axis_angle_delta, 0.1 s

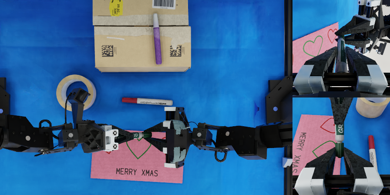R -66 -22 79, 0 85 -52, 100 0 0, 13. L -64 31 110, 2 -87 -49, -1 -49 87, 15. Camera 10 -4 851, 3 -2 -100, 0 -100 2

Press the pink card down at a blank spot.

right position: 0.1 0.2 0.3; rotation: 0.98 -0.17 0.02 1.0; gripper: 0.0
left position: 0.1 -0.3 0.3; rotation: -0.85 0.52 -0.06 0.5; gripper: 4.0
